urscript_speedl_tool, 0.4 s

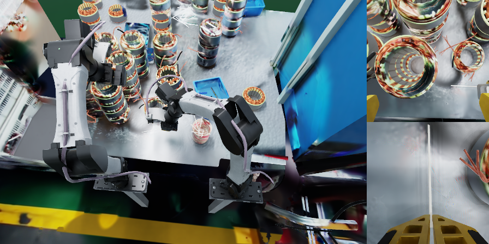R -64 812 419, -34 94 1, 2 0 100, 1. L -252 561 476, 3 88 47, 100 1 -7, 94. Camera 878, 2 88 48, 100 -2 0

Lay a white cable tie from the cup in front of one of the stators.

speedl(in_tool([-0.019, 0.001, 0.035, 0.01, 0.00, 0.00]), a=5) # right
rq_move(255) # right
speedl(in_tool([0.000, 0.000, 0.000, 0.00, 0.00, 0.00]), a=5) # left
rq_move(0) # left
